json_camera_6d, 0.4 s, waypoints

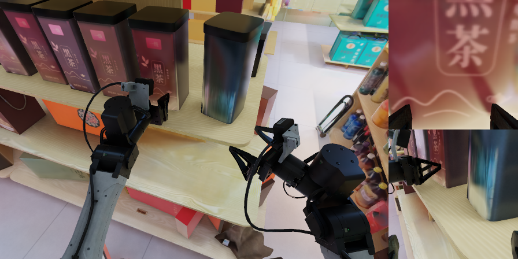R 130 26 503, -68 -52 52, 74 -48 48, 98. L -114 -102 621, 29 -69 67, 96 18 -23, 65. Camera 794, 0 -71 -71
{"right": {"position": [0.130, 0.026, 0.503], "rotation": [0.003, -0.706, -0.708, 0.736, -0.478, 0.480], "gripper": 0.098}, "left": {"position": [-0.114, -0.102, 0.621], "rotation": [-0.033, -0.703, -0.710, 0.957, 0.183, -0.226], "gripper": 0.065}}

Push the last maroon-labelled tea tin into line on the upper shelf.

{"right": {"position": [0.129, 0.026, 0.503], "rotation": [0.002, -0.709, -0.705, 0.736, -0.476, 0.481], "gripper": 0.098}, "left": {"position": [-0.106, -0.107, 0.618], "rotation": [-0.014, -0.686, -0.727, 0.946, 0.226, -0.231], "gripper": 0.065}}
